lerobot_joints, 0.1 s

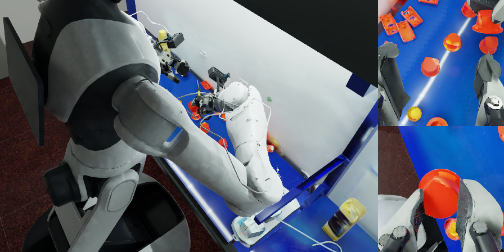R joints -40 -43 25 -109 5 -3 56, 297 -2 157, -14 77 -62, 66 -40 -64, 28. L joints 62 -9 -32 -131 32 -8 -6, 312 118 209, 41 -78 -47, -86 -51 9, 61. Camera -170 -635 941, 37 54 -75, 82 -57 0
{"right_j1.pos": -39.6, "right_j2.pos": -43.2, "right_j3.pos": 24.9, "right_j4.pos": -108.7, "right_j5.pos": 5.1, "right_j6.pos": -2.6, "right_j7.pos": 56.3, "right_grip.pos": 23, "left_j1.pos": 61.7, "left_j2.pos": -9.5, "left_j3.pos": -32.0, "left_j4.pos": -130.7, "left_j5.pos": 31.5, "left_j6.pos": -7.9, "left_j7.pos": -5.8, "left_grip.pos": 51}

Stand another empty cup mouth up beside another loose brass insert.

{"right_j1.pos": -43.9, "right_j2.pos": -42.0, "right_j3.pos": 29.9, "right_j4.pos": -103.9, "right_j5.pos": 13.0, "right_j6.pos": -7.6, "right_j7.pos": 56.0, "right_grip.pos": 12, "left_j1.pos": 63.0, "left_j2.pos": -13.0, "left_j3.pos": -30.8, "left_j4.pos": -127.7, "left_j5.pos": 35.7, "left_j6.pos": -9.9, "left_j7.pos": 0.4, "left_grip.pos": 50}
